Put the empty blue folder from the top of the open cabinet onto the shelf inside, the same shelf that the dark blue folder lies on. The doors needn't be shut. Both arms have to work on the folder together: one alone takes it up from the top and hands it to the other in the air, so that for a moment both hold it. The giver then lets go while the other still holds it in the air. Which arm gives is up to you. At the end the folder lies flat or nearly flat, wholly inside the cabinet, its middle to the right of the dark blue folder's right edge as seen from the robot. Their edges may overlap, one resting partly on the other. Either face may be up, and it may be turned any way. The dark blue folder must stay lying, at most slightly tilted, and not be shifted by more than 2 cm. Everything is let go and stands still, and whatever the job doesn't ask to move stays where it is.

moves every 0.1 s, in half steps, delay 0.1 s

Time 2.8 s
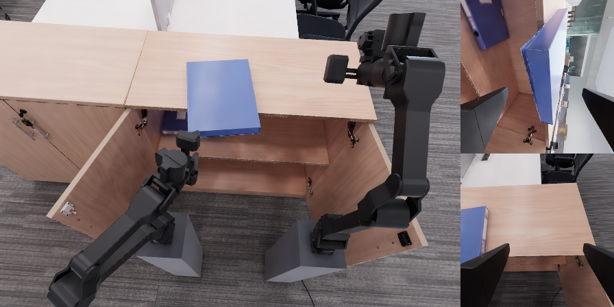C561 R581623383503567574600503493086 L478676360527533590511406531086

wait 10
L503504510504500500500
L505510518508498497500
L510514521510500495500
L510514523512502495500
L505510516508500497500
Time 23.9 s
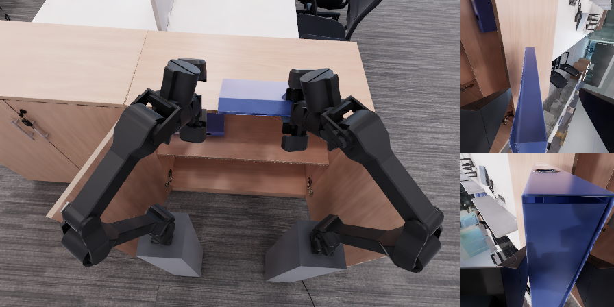C561 R536633362473560575499578437033 L486628367527554580502417555078

R502482472494500502490 L472502500498494504500
R502482474494500502490 L472502500498496504500
R503488484 L482504499
R501490482496500500490 L482506499498498504500
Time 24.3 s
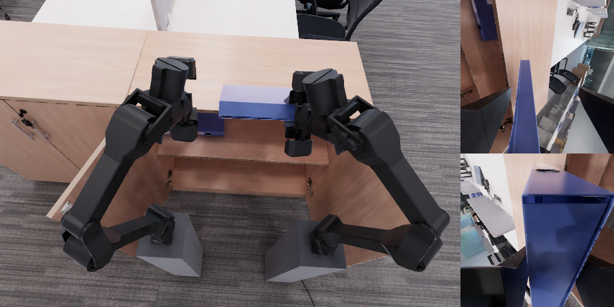C561 R536631357472563573498575434033 L480627367522554581502417555078

R502490476494500500490 L478504502498496504500
R504488470494500500490 L472504502498496504500
R504490472492502501490 L474504504498496504500
R504488472492502501490 L474504504498496506500
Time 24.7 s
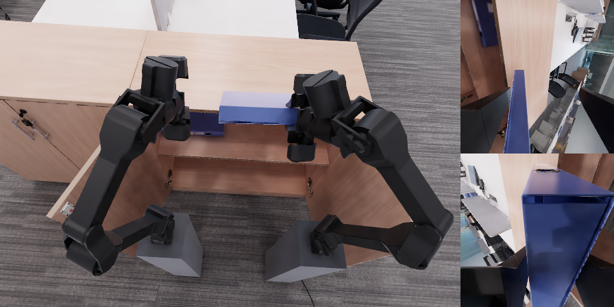C561 R537629352472566570499572431033 L474627368519554582501417555078

R502490474494500500490 L472504502498496504500
R501492482 L482504501
R503500482496502500490 L482504503496498504500
R504506478492502501490 L476504504496496504500
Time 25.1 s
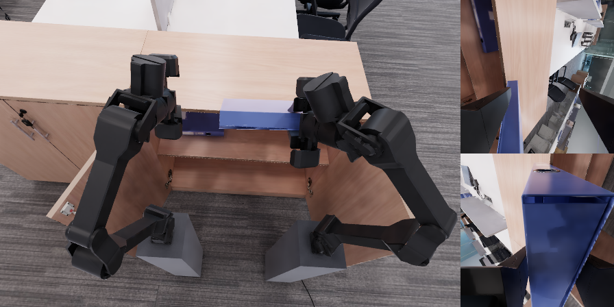C561 R537628347473569567499569428033 L469626368515554582501416555078

R508508475492502501490 L470504504496494504500
R506510477492500501490 L474506506496494504500
R506510475492500501490 L474504506498496504500
R506510475492502501490 L472506506498496504500
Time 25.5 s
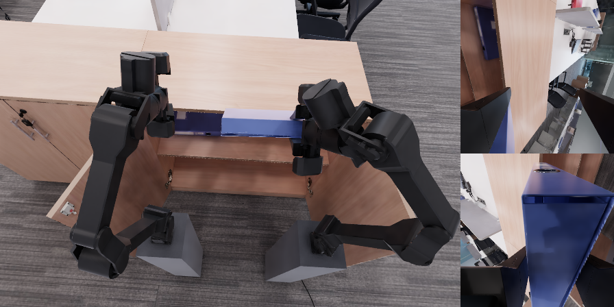C561 R538630343474573563499565424033 L463626369510555583501417555078

R505506482 L482506503
R505512492498502500490 L494506500
R504520498498500500490 L500508502
R504530498 L502508502
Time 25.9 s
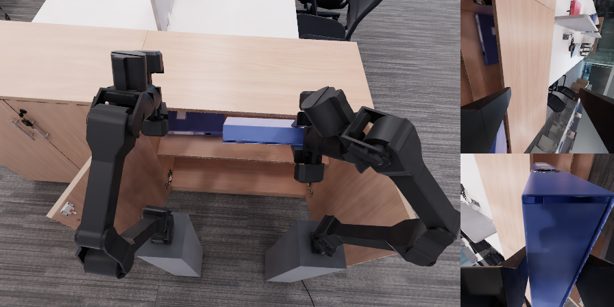C561 R539632339474576560499562422033 L460626370508555583501417555078

R502530498496500500490 L502506500
R506528500 L502506500
R506526498498502500490 L502506500
R502518498 L502506500
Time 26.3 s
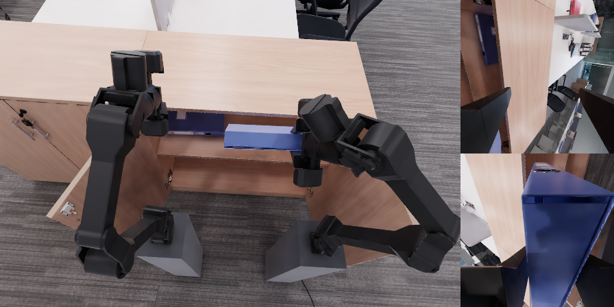C561 R540638339475577558498560420033 L460626370508555583501417555078

R500518502 L502506500
R504522506 L502506500
R503528508 L504506500
R503528508500502500490 L502506500
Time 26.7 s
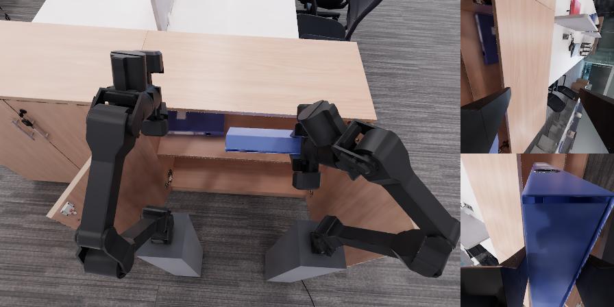C561 R541643339475578558498560420033 L460626370508555583501417555078

R502528506 L502506500
R505528508 L502506500
R504516506 L502506500
R502516506 L502506500
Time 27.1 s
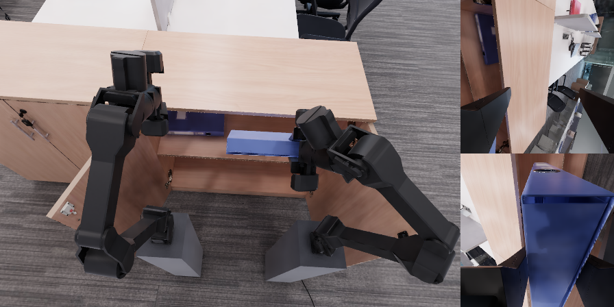C561 R541649340476578558497559419033 L460626370508555583501417555078

R503522508 L502508502
R501528510 L502508502
R503528508 L502508500
R503524508 L502506500
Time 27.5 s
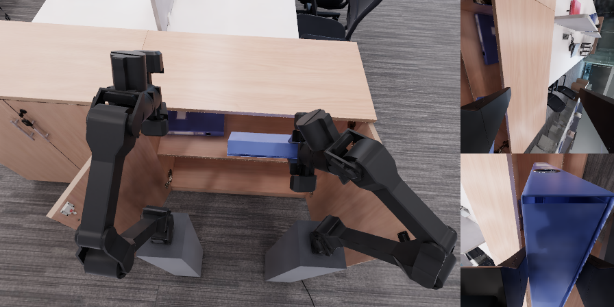C561 R542654342476578558497559419033 L460626370508555583501417555078

R505526510500502502490 L504508500
R503520508 L502508500
R501516508 L502506500
R503522508 L502508500
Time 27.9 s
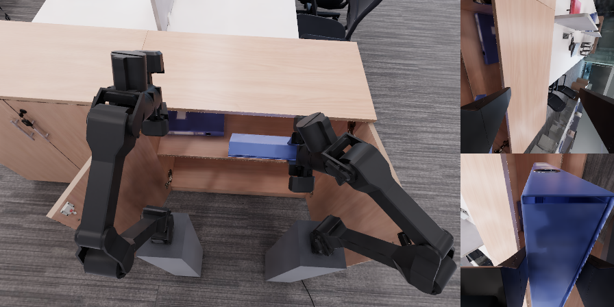C561 R543658343476578558496559419033 L460626370508555583501417555078

R505528510502502500490 L502506500
R503526510 L502506500
R503524510 L502504500
R505526512 L502508502
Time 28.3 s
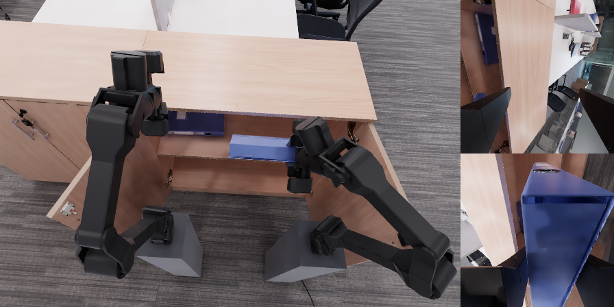C561 R543664345476577558496559420033 L460626370508555583501417555078

R503518508502500500490 L502506500
R501518508 L502506500
R503522508504500502490 L502506500
R503526512 L500508502
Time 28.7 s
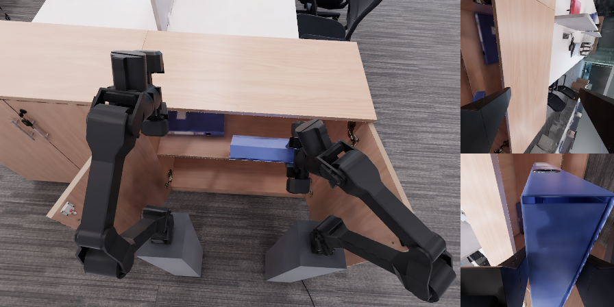C561 R544668346476577559496560420033 L460626370508555583501417555078

R503524512 L502504500
R503524512502502502490 L502508500
R503526512 L502508500
R503518508 L502508502
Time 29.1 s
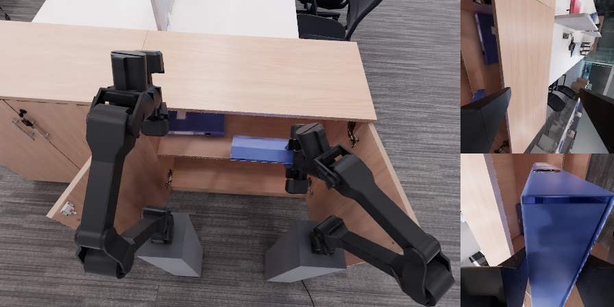C561 R545674349476576560495561421033 L460626370508555583501417555078

R503516508504500500490 L502506500
R501520510 L502506500
R503524512504502502490 L502506500
R505524514 L502508500
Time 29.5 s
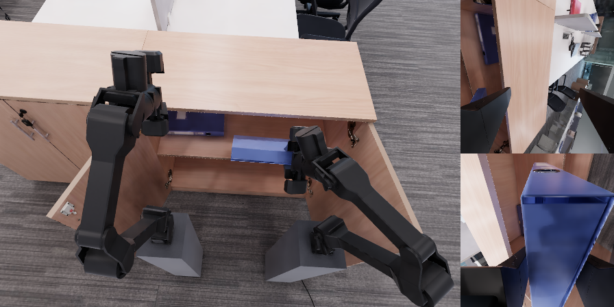C561 R545678350476575561495562422033 L460626370508555583501417555078

R503526514504500502490 L502506500
R503524514 L500506500
R503518508 L500508502
R503514512504502500490 L502508502
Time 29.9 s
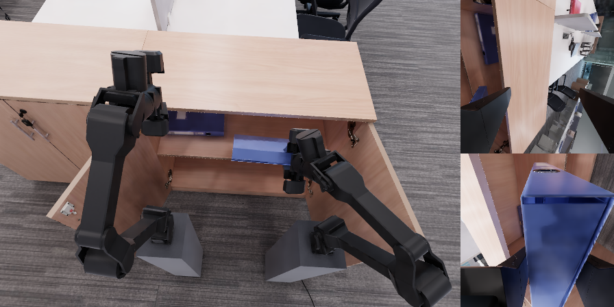C561 R546684353475574563494563423033 L460626370508555583501417555078

R503520512 L502506500
R503526514504500500490 L502506500
R503524516 L502506500
R503522516504500502490 L502508500
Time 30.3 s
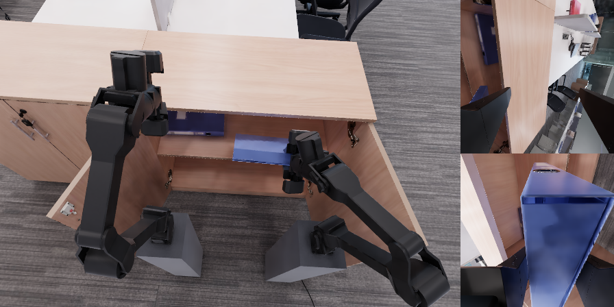C561 R547688355476573564493565424033 L460626370508555583501417555078

R503524516504500502490 L502508500
R503516510 L502508502
R503516512504500502490 L502506500
R503520514 L502506500
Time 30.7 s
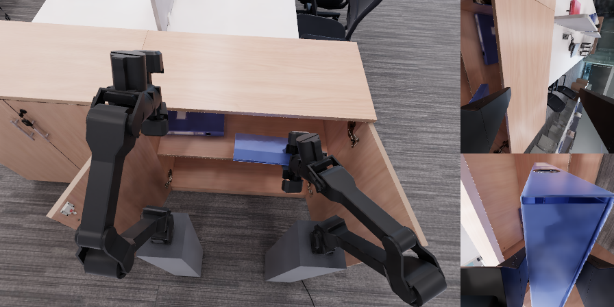C561 R547693357475571566493566425033 L460626370508555583501417555078

R503526516504500500490 L502508500
R503524516504502500490 L504508500
R505524516506502500490 L504506500
R503522518 L500506502
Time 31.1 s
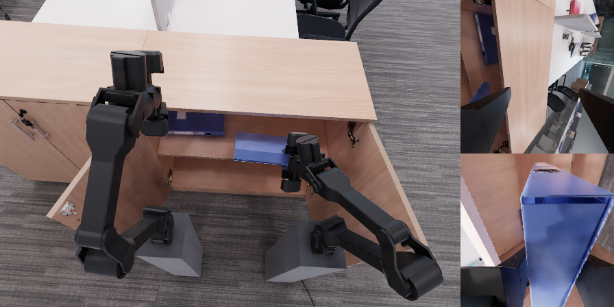C561 R548698360475570567492568427033 L460626370508555583501417555078

R503514512 L502508500
R503514512504500502490 L502508500
R503520514 L502506500
R503522520504500502490 L502506502
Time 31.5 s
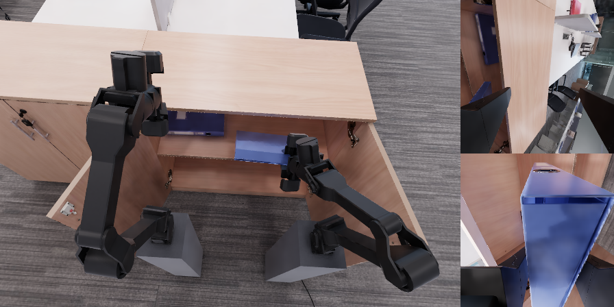C561 R549702363475568569492570429033 L460626370508555583501417555078

R503522520506500500490 L502506500
R503520520506500500490 L502506500
R505524518 L502504500
R503514512504500500490 L504504500
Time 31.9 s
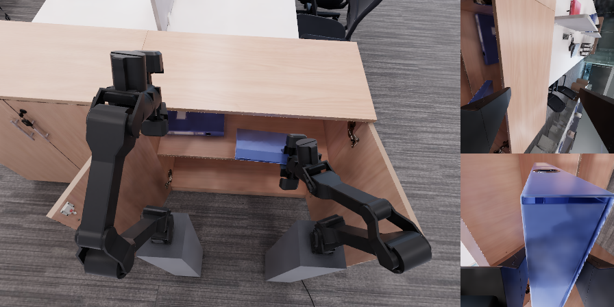C561 R549707366475566571492571430033 L460626370508555583501417555078

R503512514 L502506500
R503518516504500500490 L502504500
R504520522506500502490 L502508502
R503522520 L502506500
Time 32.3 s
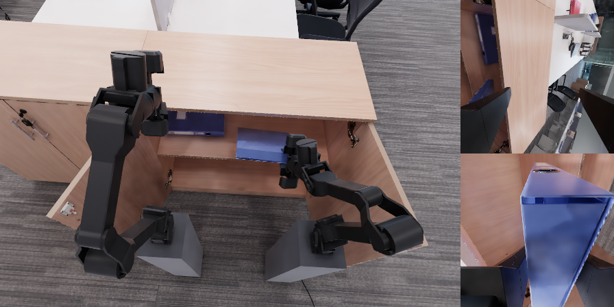C561 R550710369475565572492573432033 L460626370508555583501417555078

R503522520504500500490 L502508500
R505520520506500500490 L502508502
R503512514 L502508500
R501512514 L502506500
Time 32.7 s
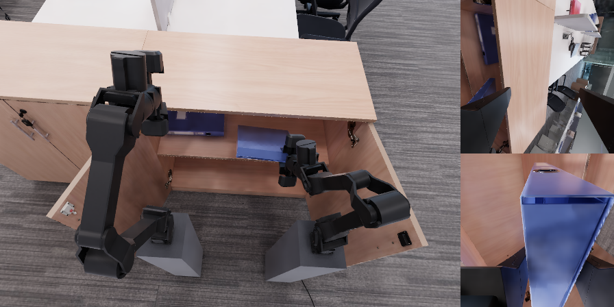C561 R551715373475562574492575434033 L460626370508555583501417555078

R501516518504500500490 L502506500
R504518524506500500490 L502506500
R506518524506500500490 L502506500
R506518524506500500490 L502508502
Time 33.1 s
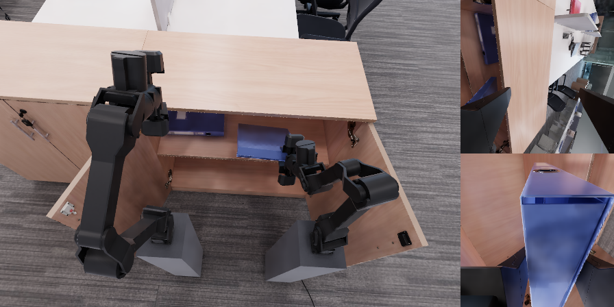C561 R552719376475561575492576436033 L460626370508555583501417555078

R504518522 L502508502
R501510516504500500490 L502508502
R503510516504500502490 L502508500
R504512522506498502490 L502508500
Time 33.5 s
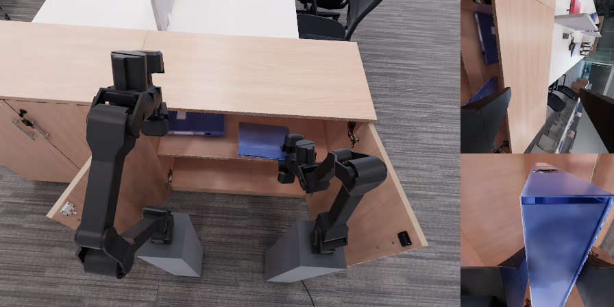C561 R553722379475559577492578438033 L460626370508555583501417555078

R504516526506498500490 L502506500
R504516526506500500490 L502508502
R504518526506500500490 L502508502
R504516524506500500490 L502506500
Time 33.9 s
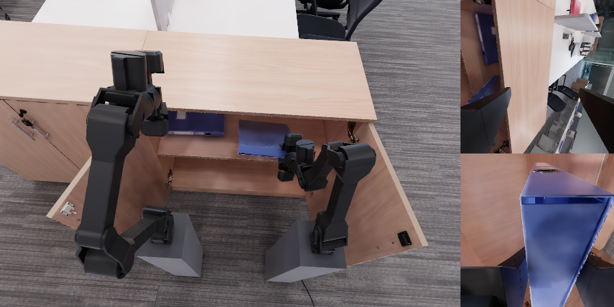C561 R553726384474557578493580440033 L460626370508555583501417555078

R503510518 L502506500
R505508520504500500490 L502506500
R504512522506498500490 L502508500
R504514526506500500490 L500506500
